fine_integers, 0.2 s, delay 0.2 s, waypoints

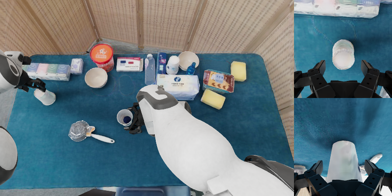R 441 132 48, -1 74 -67, -100 -2 0, 85. L 508 574 121, 0 0 -100, 11 -99 0, 72. Camera 249 16 858, 36 4 -93, 13 -99 1
44078,13167,4759,-17452,17095,7755,8482,50789,57412,12073,-31326,-1789,2,7183

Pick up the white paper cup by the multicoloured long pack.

44194,12172,5753,-17458,17091,7753,8500,50789,57412,12273,-31370,-1720,51,7167
